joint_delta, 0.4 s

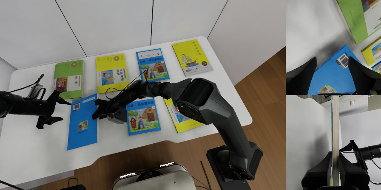R joints 37 140 -88 -86 -59 -34, 282 168 93, -23 92 -33, 10 36 93, 12. L joints 17 111 -63 -28 48 -14, 351 315 73, 11 -34 -93, 73 -61 31, 69. Camera 93 9 664, 39 -9 -92, -23 -97 0

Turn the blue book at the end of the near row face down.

R523492506399622520514 L494504487500496509501
